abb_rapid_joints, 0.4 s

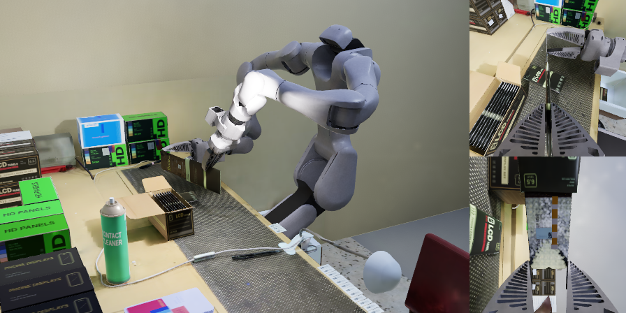R joints -36 -73 -110 -127 -9 -46 -54, 562 -199 143, 97 24 0, 0 0 100, 68. L joints 12 61 67 -127 -85 66 -2, 472 18 182, 24 -52 -82, -90 -43 0, 8. Camera 950 1628 829, -32 -88 -34, -94 34 0
T_ROB_R: MoveAbsJ [-35.5,-73.1,-110.0,-127.1,-8.8,-46.2,-53.9], vmax, fine, tool0;
T_ROB_R: g_MoveTo 68.2;
T_ROB_L: MoveAbsJ [12.2,61.3,67.0,-127.1,-85.5,65.7,-2.4], vmax, fine, tool0;
T_ROB_L: g_MoveTo 7.9;

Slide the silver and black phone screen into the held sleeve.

T_ROB_R: MoveAbsJ [-43.1,-68.7,-104.3,-131.0,-11.8,-54.7,-52.2], vmax, fine, tool0;
T_ROB_R: g_MoveTo 62.9;
T_ROB_L: g_MoveTo 2.1;
